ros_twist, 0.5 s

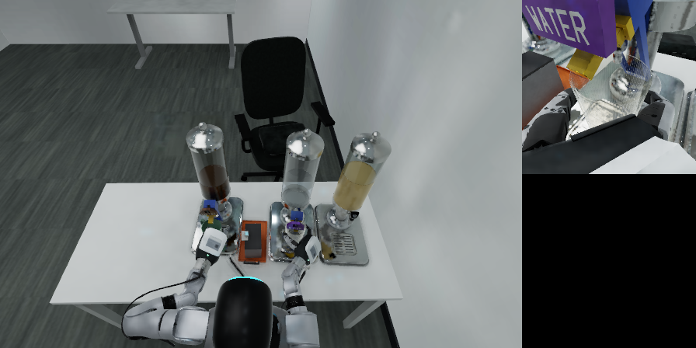R 416 -167 103, 81 48 -34, 51 -86 0, 81, tips 12 87 174, 11 189 178, -1 112 104, -22 117 102, -41 127 102. L 323 143 151, 38 -6 -92, 87 -32 38, 90, tips 13 85 167, 17 196 177, 17 112 102, 38 117 97, 57 126 94. Camera -128 -36 1108, 65 2 -76, 4 -100 0

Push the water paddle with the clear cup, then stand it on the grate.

right_twist: {linear: {x: -0.031, y: 0.000, z: 0.000}, angular: {x: 0.00, y: 0.01, z: 0.00}}
right_gripper: {position: 0.036}
right_thumb: {thumb_x: 0.000, thumb_y: 0.000, thumb_z: 0.000}
right_index: {index_x: 0.000, index_y: 0.002, index_z: 0.000}
right_middle: {middle_x: 0.000, middle_y: 0.000, middle_z: 0.000}
right_ring: {ring_x: 0.000, ring_y: 0.000, ring_z: 0.000}
right_little: {little_x: 0.000, little_y: 0.000, little_z: 0.000}
left_twist: {linear: {x: 0.000, y: 0.000, z: 0.000}, angular: {x: 0.00, y: 0.00, z: 0.00}}
left_gripper: {position: 0.096}
left_thumb: {thumb_x: 0.000, thumb_y: 0.000, thumb_z: 0.000}
left_index: {index_x: 0.000, index_y: 0.000, index_z: 0.000}
left_middle: {middle_x: 0.000, middle_y: 0.000, middle_z: 0.000}
left_ring: {ring_x: 0.000, ring_y: 0.000, ring_z: 0.000}
left_little: {little_x: 0.000, little_y: 0.000, little_z: 0.000}
